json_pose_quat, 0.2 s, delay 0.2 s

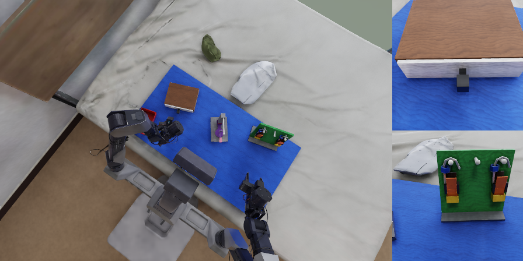R 291 -276 258, 68 13 -72, 19 -98 0, 60. L 310 219 127, 54 20 -82, 35 -94 0, 59. Camera 208 -14 1204, 13 9 -99, 55 -83 -1
{"right": {"position": [0.291, -0.276, 0.258], "rotation": [0.035, -0.924, -0.089, -0.369], "gripper": 0.060}, "left": {"position": [0.310, 0.219, 0.127], "rotation": [0.054, -0.938, -0.171, -0.297], "gripper": 0.059}}

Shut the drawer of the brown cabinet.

{"done": true}
